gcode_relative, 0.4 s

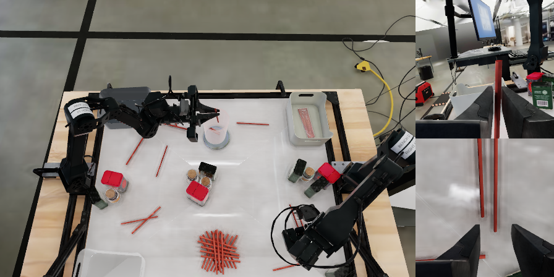R -180 -295 61, 4 -9 -99, 22 -97 10, 25. L 188 -9 189, -2 -99 12, -99 0 -16, 6. Camera -305 13 1049, 42 0 -91, 0 -100 -1

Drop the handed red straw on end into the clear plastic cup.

T1 G91 G1 X-6.5 Y-4.9 Z-6.8 A-0.8 B0.0 C0.2 S25.6
T2 G91 G1 X1.5 Y0.1 Z-4.1 A-0.2 B2.2 C-0.1 S0.0
